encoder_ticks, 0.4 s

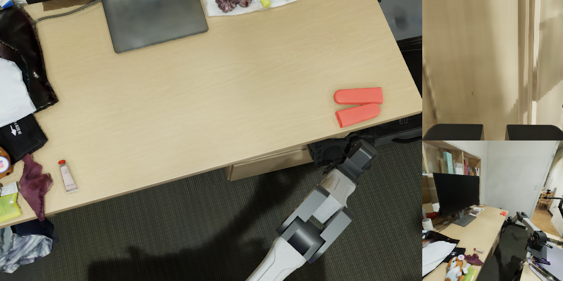R joints -47 179 124 2 -39 52, 482 -324 -186, 79 8 -61, -61 -3 -79, 0. Camera 144 -25 999, 28 -2 -96, -7 -100 0
1510,4079,3456,2076,1605,2645,0

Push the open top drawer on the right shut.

1518,4082,3467,2089,1605,2658,0
